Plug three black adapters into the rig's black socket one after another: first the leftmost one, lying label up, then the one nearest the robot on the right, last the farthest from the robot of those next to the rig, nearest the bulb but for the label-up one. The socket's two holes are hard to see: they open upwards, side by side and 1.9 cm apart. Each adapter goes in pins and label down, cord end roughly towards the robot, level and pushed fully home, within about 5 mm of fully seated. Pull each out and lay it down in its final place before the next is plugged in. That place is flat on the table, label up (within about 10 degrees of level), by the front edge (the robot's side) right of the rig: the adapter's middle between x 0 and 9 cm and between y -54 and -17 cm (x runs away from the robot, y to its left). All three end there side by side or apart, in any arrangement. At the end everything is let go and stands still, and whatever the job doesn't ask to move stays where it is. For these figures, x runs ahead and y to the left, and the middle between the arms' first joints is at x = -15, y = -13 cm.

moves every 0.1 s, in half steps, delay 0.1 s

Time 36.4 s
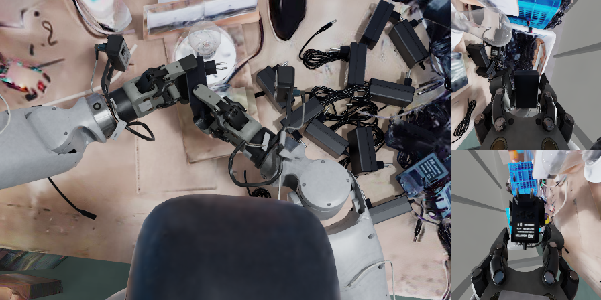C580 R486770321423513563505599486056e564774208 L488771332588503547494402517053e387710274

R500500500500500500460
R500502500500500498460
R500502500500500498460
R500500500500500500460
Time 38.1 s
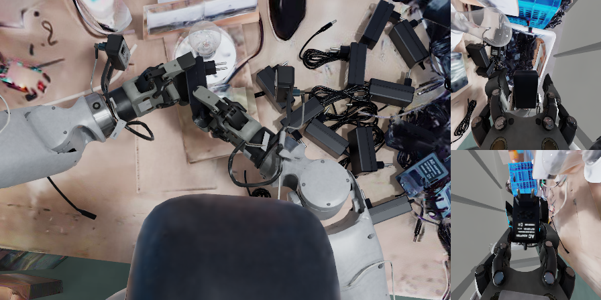C580 R486770321423513563505599486053e565774207 L486771331589503546494402516068e385710272

R521502478503498495490 L450500478
R542504457509494493490 L456498479e463502459
R546504456509494491490 L465496481e467506461
R536516460514492484490 L467496483497498505500
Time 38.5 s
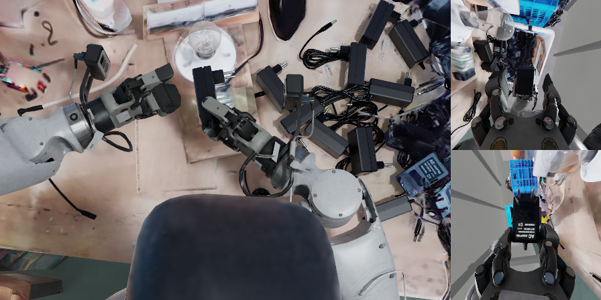C580 R492770315422513561509599490053e570772203 L477771327588503547495401516068e379708266

R526520459523486480490 L472492478498500511500
R524530458525484478490 L494486487501502516500
R524530460525484476490 L515484496499502518500
R524528458525484476490 L526478500499502518500
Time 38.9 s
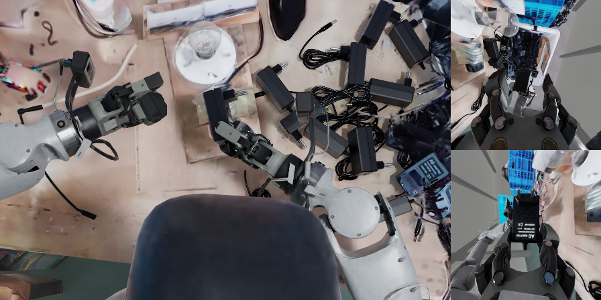C580 R497774306418514555523597510053e580769199 L476770323588514546506402518068e375705261

R526526459525484476490 L526480498499502520500
R526528459525484476490 L526478498501504520500
R524526460525484476490 L526478498501504518500
R524528458523484478490 L526478500499502518500
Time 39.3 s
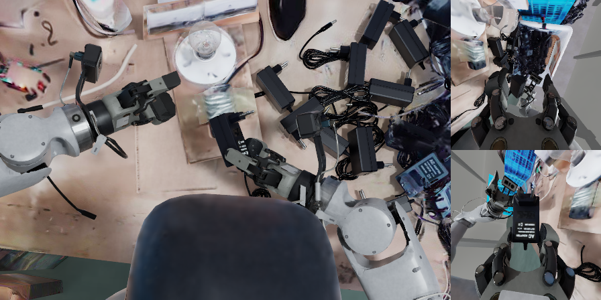C580 R502779298414519548537587532053e589764196 L481767323585528544522404520068e374700261

R524526458525484478490 L526478500499504520500
R526528459525484476490 L528476500501504520500
R524524460525484478490 L528478500501502518500
R524524462525484478490 L530480497501504518500
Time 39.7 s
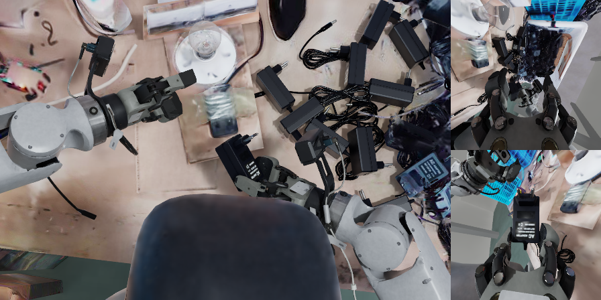C580 R506784290412524541544573552053e596759193 L486764322581542542537409521068e376696262

R524526460523484478490 L528480498499504520500
R524526460525484478490 L528478500499504520500
R524526460525484478490 L530476499501504520500
R522524460523484478490 L530478499501504520500
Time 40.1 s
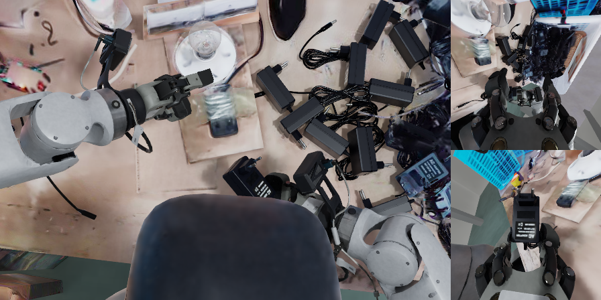C580 R511790281412531536547554570053e602753189 L491762322574555539551417521068e379691267

R522522460525484478490 L530480497501504518500
R522522458525484478490 L528480498501504518500
R524524458523484480490 L528480498499504520500
R522524458523484480490 L528478500499504520500
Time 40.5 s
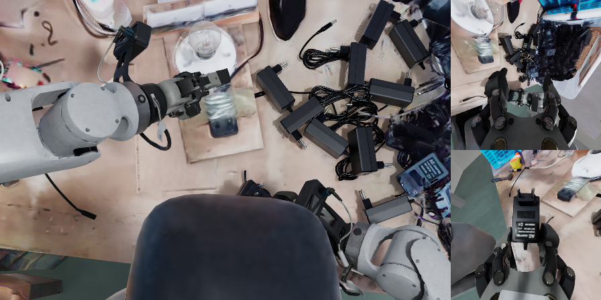C580 R516795273414539532545532584053e605747185 L496759321566566537563426521068e385686272

R522524458525484478490 L529480502501504520500
R521522456525484480490 L527480502501504520500
R522522458523484480490 L526480500499504520500
R517540465514486475490 L527480504501502520500
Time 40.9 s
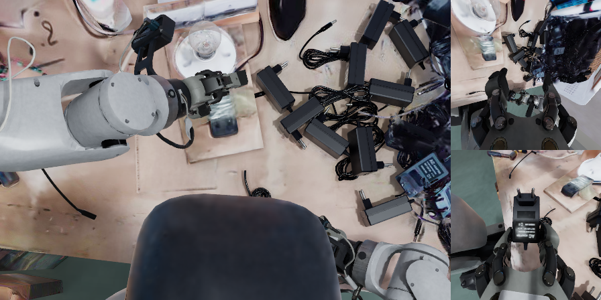C580 R521800265417547530538508592053e608742182 L501756320555576534575437520068e394680278

R512554472508490472490e511488504 L529480504501502520500
R504534485503494483490e507494507 L518486501502502512500
R499530492498496488490 L515488504501502508500
R500536502498500484490 L509494503500502510500
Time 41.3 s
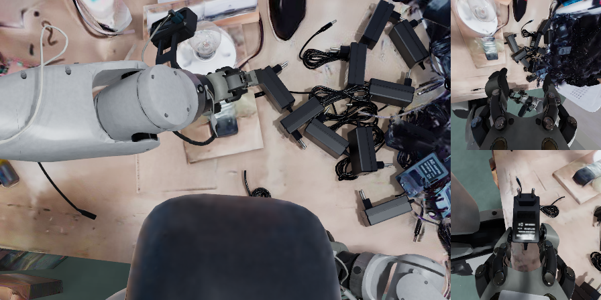C580 R523809261424559527533500594053e609741182 L504754320547582533582445519068e401676281

R498536502496502486490 L512490502501502508500
R495526505496500490490 L510492500501500506500
R497522505499500492490 L509492503501500506500e524470500
R497516505499500496490 L505494503e522468497
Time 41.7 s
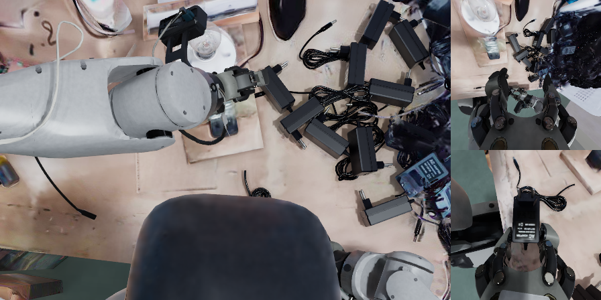C580 R523816261429566525534500594053e607744182 L507752320543584532584449519068e406673283

R498514502 L505494505501500506500
R499512504 L507494503499500508500
R498512502 L510492500499502508500
R496512503 L511492502499502508500
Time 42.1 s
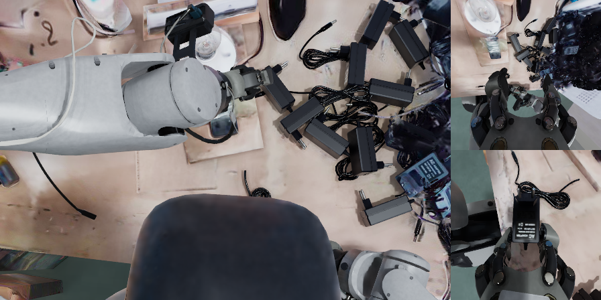C580 R523819261430567525534500594053e606746183 L508752320539586532587454518068e411668282

R496512501 L511492502501500508500e538462494
R498508502 L509492503e531460489
R500508500 L501496504
R502508498 L499498504
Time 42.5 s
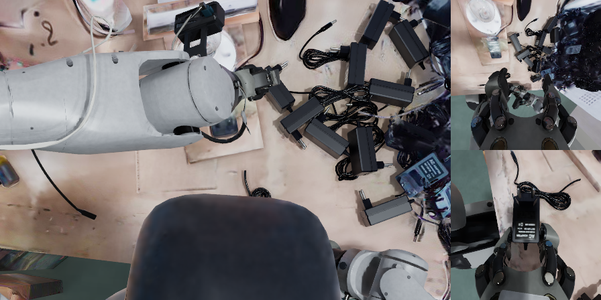C580 R522820262429566525534500594053e605747183 L509751320536587532588457518068e415663282

R502508498 L498500502
R504508497
R504508497
R504508497
R504508497
R504508497
R504508497500500498514
R504508497500500498511
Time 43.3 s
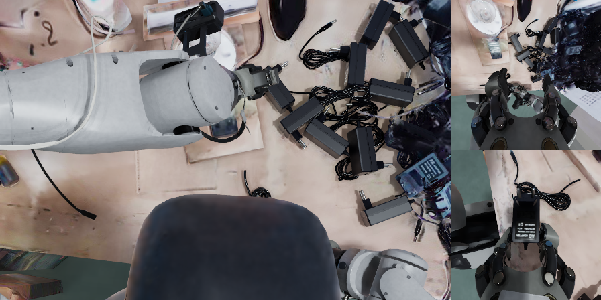C580 R522820262429566526534500594054e605747183 L509751320536588532588457518068e416663282

R504508497500500498508
R504506499
R504506499
R504506499
R510462498
R515418496
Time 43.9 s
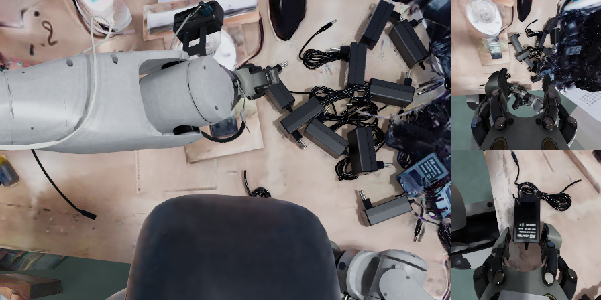C580 R523818261430567525534501594062e607745183 L509751320536587532588457518068e416663282

R509392509505496503486
R506396515505494503486
R526436534503488491491
R544472546503482483500
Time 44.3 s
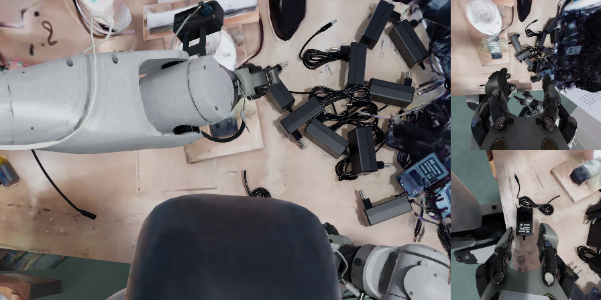C580 R526800263429567521530501595049e613738186 L509751320536587532588457518068e416663282

R545488552505486483500
R546492549503486481500
R549492551501482480500e525488571
R535492543504490487500e523482555
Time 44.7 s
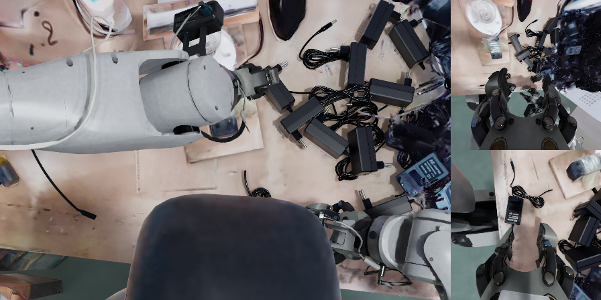C580 R535799272436576513518498598048e617737196 L509751320536587532588457518068e416663282

R534494537504490487500
R539498530499486484500
R540494538502488486500
R532492533502490488500e511484541
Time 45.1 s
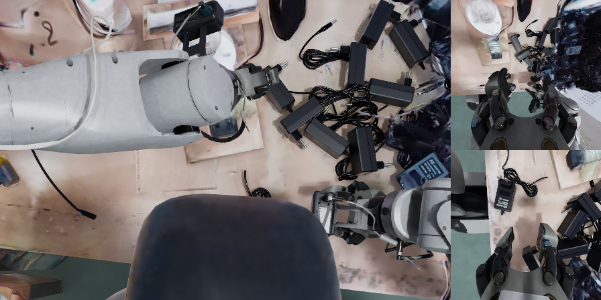C580 R543799278444582509509496600048e620735205 L509751320536587532588457518068e416663282

R526496522502490489500e514478536
R529496518502490488500
R525498514500492490500
R518496513501492492500
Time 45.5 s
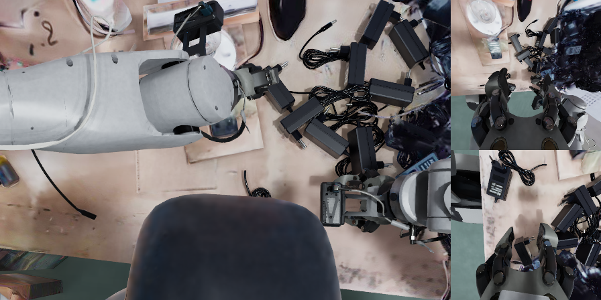C580 R549799281450587505502495600048e621732211 L509751320536587532588457518068e416663282

R516498510501494494500e507482521
R516498510501494494500e509476521
R524498508500494490500
R519496507501494492500
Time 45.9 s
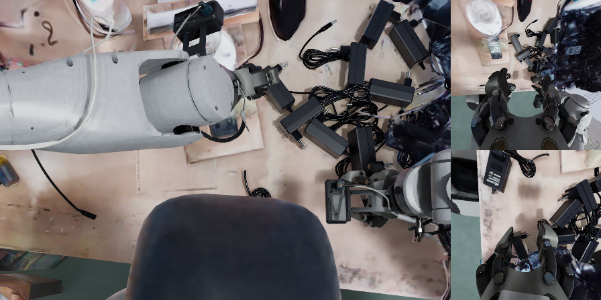C580 R553799283455589502497496600048e622730214 L509751320536587532588457518068e416663282

R515498504501494494500
R517500503501494494500
R519500503501492492500
R521498503501492492500
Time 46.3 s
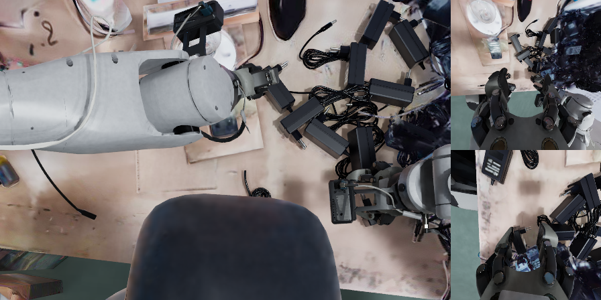C580 R556799283459591500492496600048e623727216 L509751320536587532588457518068e416663282

R521498503501494492500
R523498502500494490500
R522498501500492490500
R524498500500492490500
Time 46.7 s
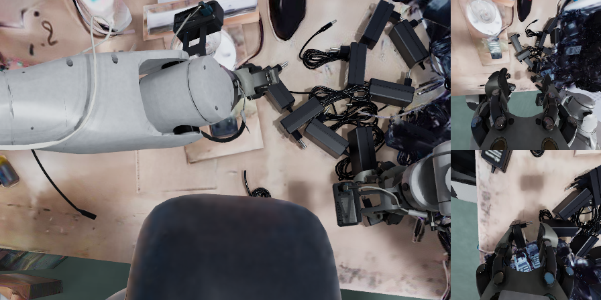C580 R560800282465594497486498599048e625721220 L509751320536587532588457518068e416663282

R528498498500490488500
R530498495502490488500
R536498496502488486500
R533498491500486486500
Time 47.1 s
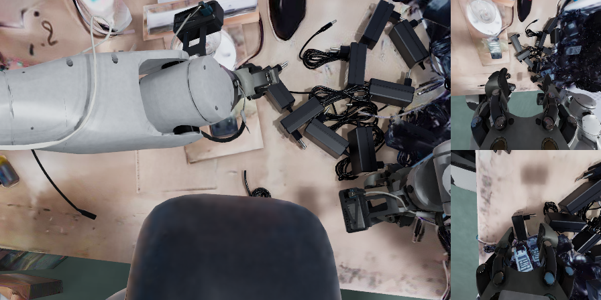C580 R566801280474596494479500598048e626713223 L509751320536587532588457518068e416663282

R524494498502490489500
R516492501503492491500
R515498496501492492500
R514498496501492494500
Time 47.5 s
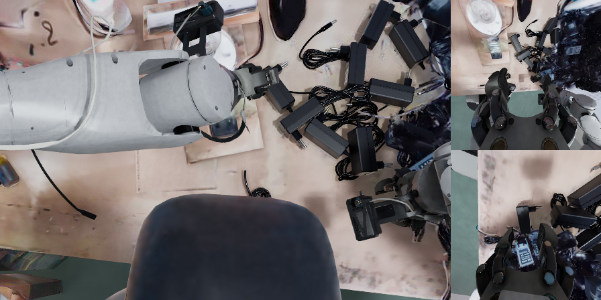C580 R571801279482598493473502596048e626707225 L509751320536587532588457518068e416663282

R510498498501492494500
R510498496501494494500
R510498496501494496500
R511498494499494496500
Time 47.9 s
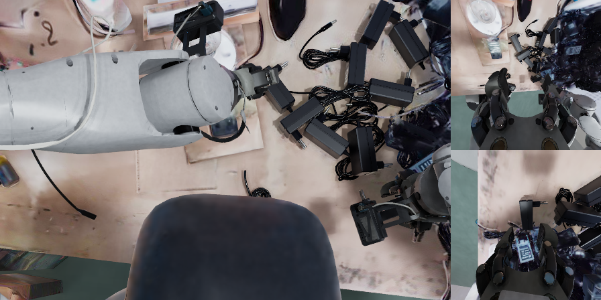C580 R574801278486599493470503595048e626704226 L509751320536587532588457518068e416663282

R508498497499496496500
hold
hold
R496498501
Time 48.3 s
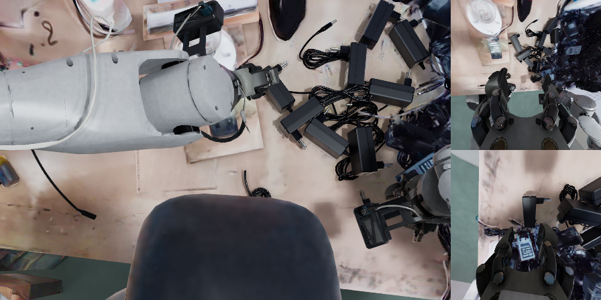C580 R576801277488599492468504595048e626702227 L509751320536587532588457518068e416663282

R496498501
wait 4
R496526503502496502500
R493546505504494501500
R496546499
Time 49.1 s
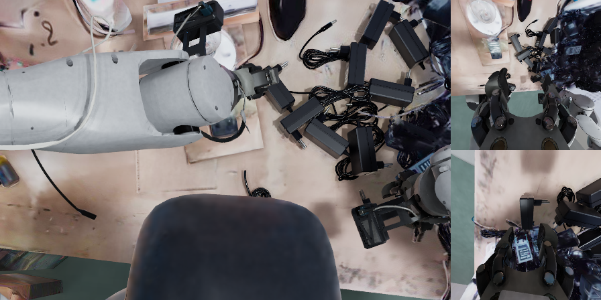C580 R574806278487599494466501594048e625703228 L509751320536587532588457518068e416663282

R498536498500500500500
R502532500
R502528498e492488526
R502518500e492482526
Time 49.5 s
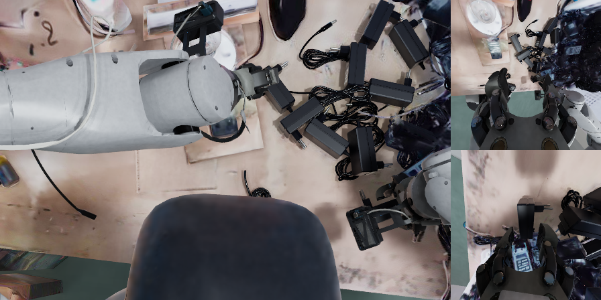C580 R573812278486599495466500594048e624704232 L509751320536587532588457518068e416663282

R507512503
R505512503
R504516499
R504518497
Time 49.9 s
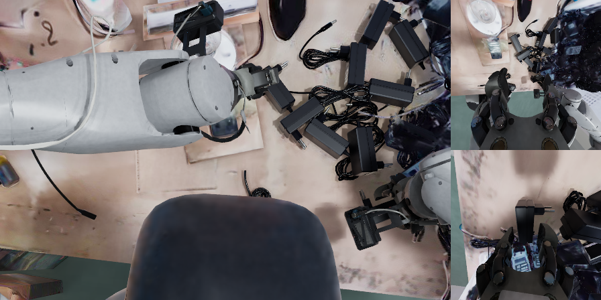C580 R574814279487599495466500594048e623702236 L509751320536587532588457518068e416663282

R504518497e491490522
R502516498e492486524
R504506501500498498460
R504502501500498500460
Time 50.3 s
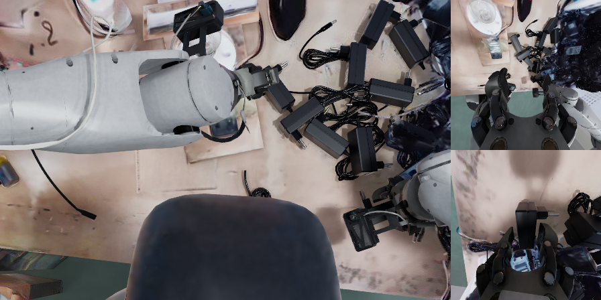C580 R574817278487599494465501594035e622701238 L509751320536587532588457518068e416663282

R504500501500500500466
R504500501500502500467
R504500501500502500467
R504500501500500498467
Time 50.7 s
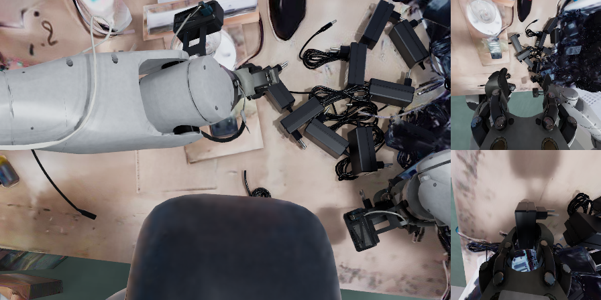C580 R574817278487599494465501594034e622701239 L509751320536587532588457518068e416663282

hold
hold
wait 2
R487498496
R474494492
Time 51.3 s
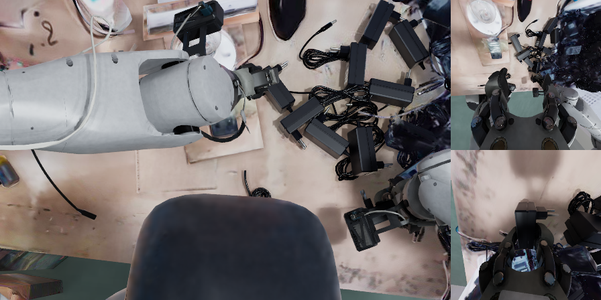C580 R574817278488599494466501594034e622701239 L509751320536587532588457518068e416663282

R466496489
R466500487
R478502489
R485502492
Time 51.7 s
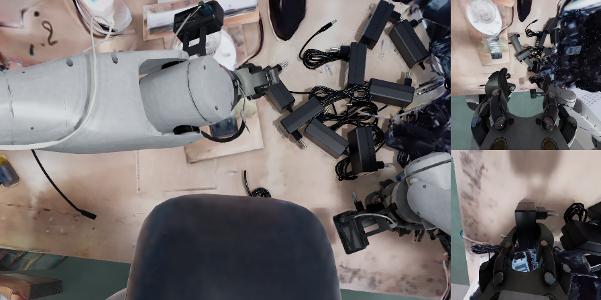C580 R569817276488599494465501594034e621701241 L509751320536587532588457518068e416663282

R489504496e494492513
R489502496500500502514e494490511
R495500497500500502512
R495500495500500502509
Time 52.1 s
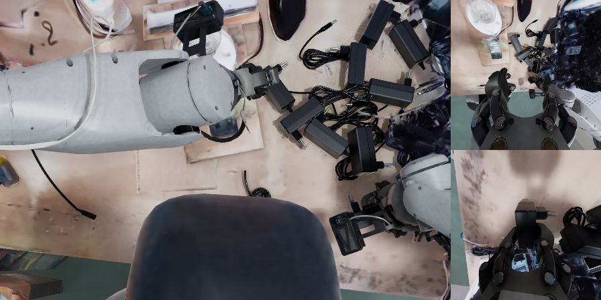C580 R568817276487599495466501594043e620700242 L509751320536587532588457518068e416663282

R496500499
R497500496
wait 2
R507502503
R513502506
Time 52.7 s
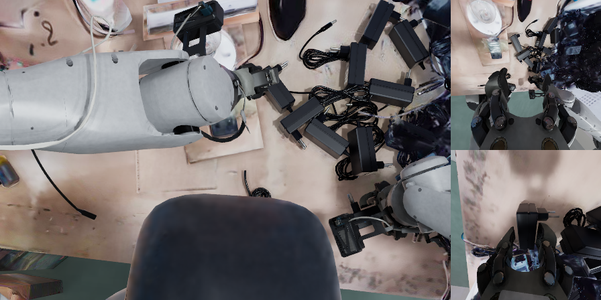C580 R567817276487599495465500594044e620700242 L509751320536587532588457518068e416663282

R517504507
R517504507
R515504504
R515502504e497492507
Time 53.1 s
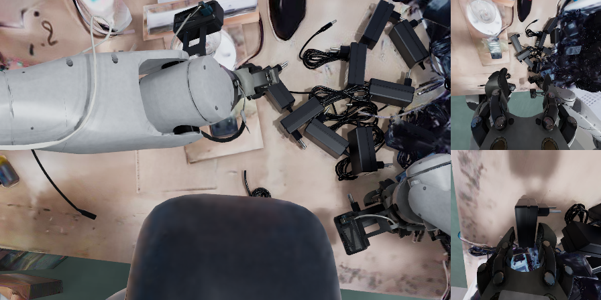C580 R570818277487599495465500594044e621700242 L509751320536587532588457518068e416663282

R513502504e495490509
R511502506500500498460
R505500505500500498460
R502500502500500500467
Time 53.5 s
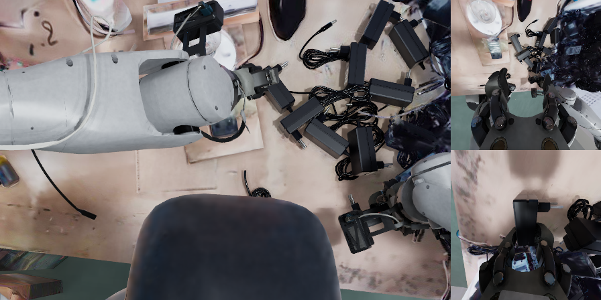C580 R572818277487599494466501594034e620699242 L509751320536587532588457518068e416663282

R502500502500500500467
R502500502500500500467
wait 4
R500470500
R500440500
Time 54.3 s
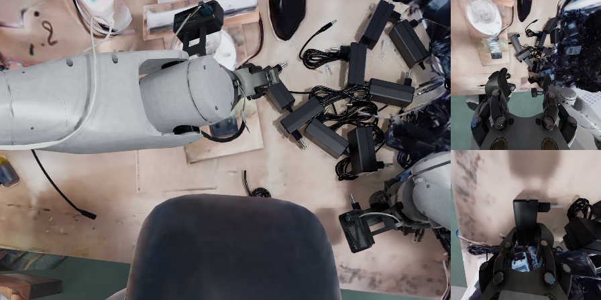C580 R573816277488599494465502594034e621698241 L509751320536587532588457518068e416663282

R495424505
R497452505 Le511482492
R491454507500504502490 Le515478492
R488440504496506503490e497462492
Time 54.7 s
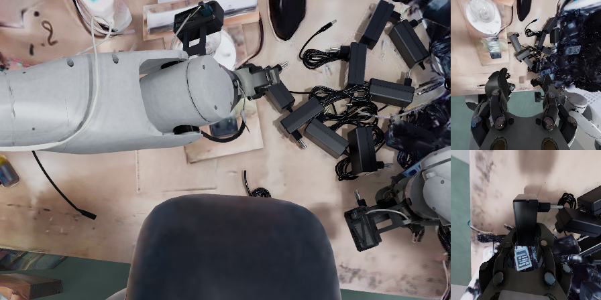C580 R572805277487599493467502594034e622693236 L509751320536587532588457518068e416661281

R484426513499504504490e495452493
R471438523493512505490
R452452532485522510490
R470474529491514506490 Le511484492
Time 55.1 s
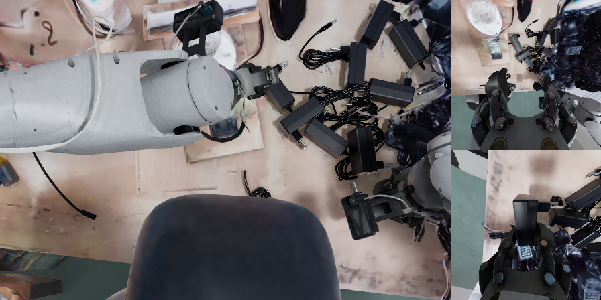C580 R565792280479597487477508597034e620686238 L509751320536587532588457518068e417660281

R470480529490516504490 Le513482492
R452474528481524511490e456462556
R445470539481526511490e449460561
R452472540483526509490
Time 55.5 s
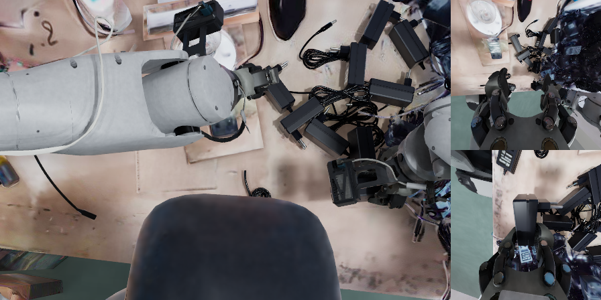C580 R556787286470593481493518598034e613680248 L509751320536587532588457518068e418659280

R451474536481526509490
R449474534480526511490
R452476532481524511490
R454478530481526511490
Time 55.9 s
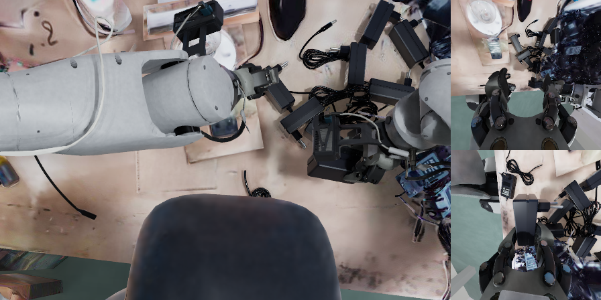C580 R545781294457587475510532594034e605676256 L509751320536587532588457518068e419658280

R458482527480526511490
R461484524480526511490e483512523 Le507490495
R463486522480526511490e495520517 Le509490494
R459486523480528513490
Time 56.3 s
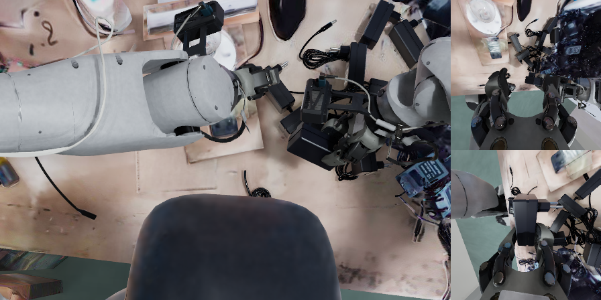C580 R537776299444578473525548584034e600676261 L509751320536587532588457518068e419657279

R463488522480528513490
R468490517480526513490
R472494515480526511490e516536501 L500500500503500504500
R472494515480526511490e526544496 L500502498507502505500
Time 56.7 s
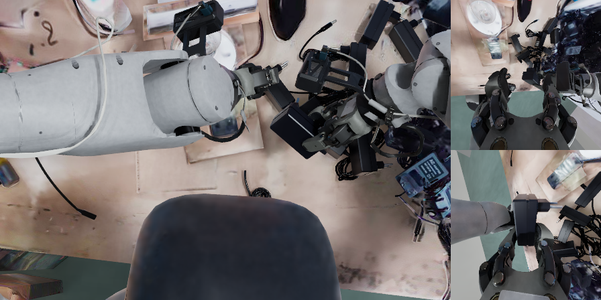C580 R530773303432569475536561570034e599680263 L509751320536588533589457518068e420657279

R466488517480528517490 L498502498511502504500
R470490517480528517490 L497504496511500504500
R472492515480528515490 L497504496509500507500
R472492515480528513490e519532493 L497504496509502507500
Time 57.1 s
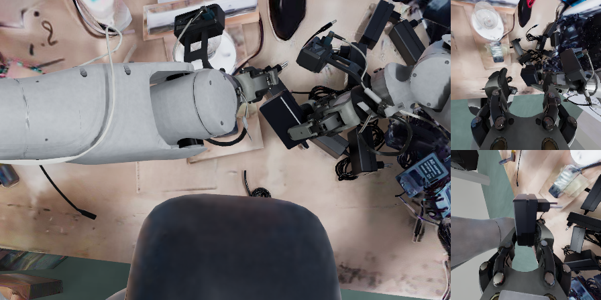C580 R524771307420557481541575552034e602686263 L509751320533586539590459514068e421656279

R470490515480528515490e521534491 L497504496511502506500
R467486511478528518490 L497504496511500504500
R482494503487516510490 L499502496
R482494503489512508490
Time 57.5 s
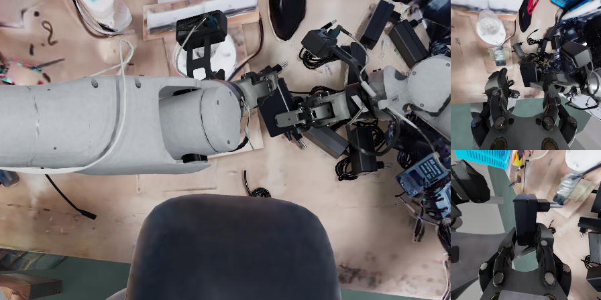C580 R519769310413548490542584535034e605690262 L508751320531584544591461512068e423655278

R479492507485516510490
R479494505487516510490
R488498500493508505490
R490496500493506505490
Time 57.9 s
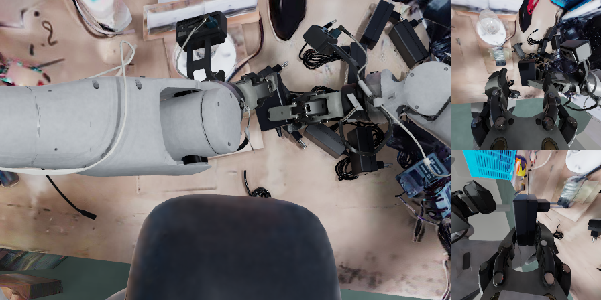C580 R516768312410543495540588524034e605691262 L508751320530584544591461512068e424655278

R486494504493510507490
R486496504491512507490
R486496502491510506490
R486496502491510506490
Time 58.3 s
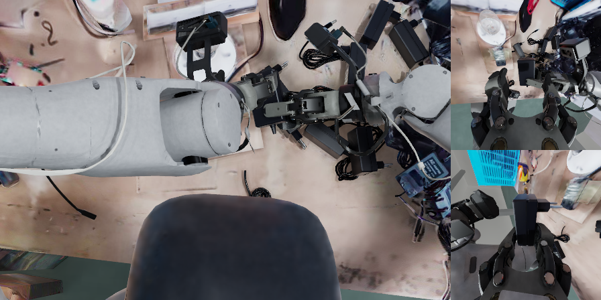C580 R514767314408539500539591516034e606692261 L508751320530584544591461511068e424655278

R490496500495506505490e507512495
R493498497e507512495
R495498497
R497500496
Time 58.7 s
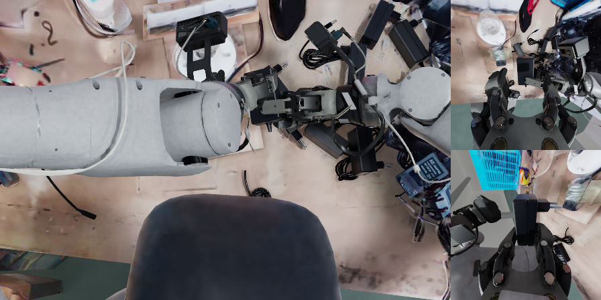C580 R513766314407538502537592514034e607694261 L508751320530584544591461511068e424655278

hold
hold
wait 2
L508526513
L514546522
